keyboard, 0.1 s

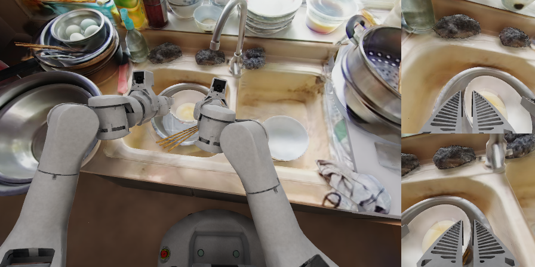R 29 589 389, 1 76 65, 98 13 -17, 21. L -124 584 408, 19 75 63, 98 -18 -8, 21. Camera 680, -1 91 42, 100 1 0

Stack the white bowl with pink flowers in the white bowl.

R> a1 f3 s1 x1 L> d1 f4 s1
